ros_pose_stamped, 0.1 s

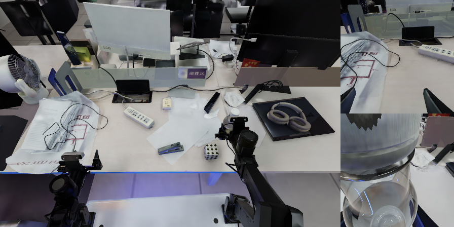R 346 -350 141, 95 -3 -31, -4 -100 -2, 61. L 245 311 132, 99 4 -15, 2 -100 -8, 88. Camera -79 -62 794, 62 -1 -79, -5 -100 -2
right_pose: {position: {x: 0.3460, y: -0.3504, z: 0.1412}, orientation: {x: 0.810, y: -0.019, z: 0.587, w: 0.004}}
right_gripper: {position: 0.0611}
left_pose: {position: {x: 0.2447, y: 0.3114, z: 0.1322}, orientation: {x: -0.758, y: 0.017, z: -0.650, w: 0.038}}
left_gripper: {position: 0.0878}

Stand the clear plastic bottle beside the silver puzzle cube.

right_pose: {position: {x: 0.3009, y: -0.3671, z: 0.1400}, orientation: {x: 0.803, y: -0.046, z: 0.593, w: 0.028}}
right_gripper: {position: 0.0205}
left_pose: {position: {x: 0.2447, y: 0.3114, z: 0.1323}, orientation: {x: -0.758, y: 0.017, z: -0.651, w: 0.038}}
